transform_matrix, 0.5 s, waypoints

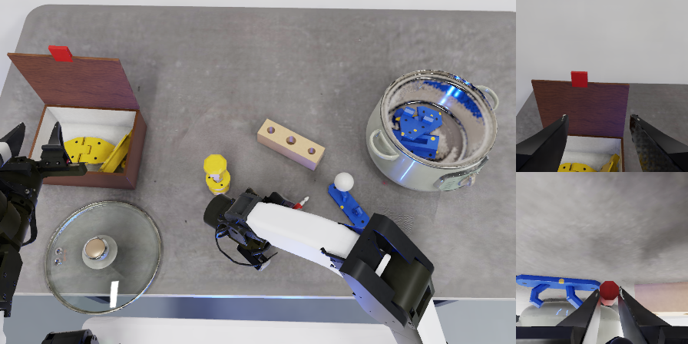R 296 -79 48, 49 -50 -72, 70 71 -2, 14. L 310 322 334, 97 4 -25, 4 -100 0, 49. Camera 2 1 882, 41 0 -91, 1 -100 1
right matrix: -0.523 0.699 0.488 0.296 0.492 0.715 -0.497 -0.079 -0.696 -0.020 -0.718 0.048; gripper: 0.014
left matrix: 0.248 0.045 0.968 0.310 0.013 -0.999 0.043 0.322 0.969 0.002 -0.249 0.334; gripper: 0.049

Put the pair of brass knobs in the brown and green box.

right matrix: -0.512 0.696 0.503 0.270 0.483 0.718 -0.502 -0.123 -0.710 -0.014 -0.704 0.092; gripper: 0.000
left matrix: 0.254 -0.217 0.943 0.355 -0.060 -0.976 -0.209 0.264 0.965 -0.003 -0.261 0.272; gripper: 0.062
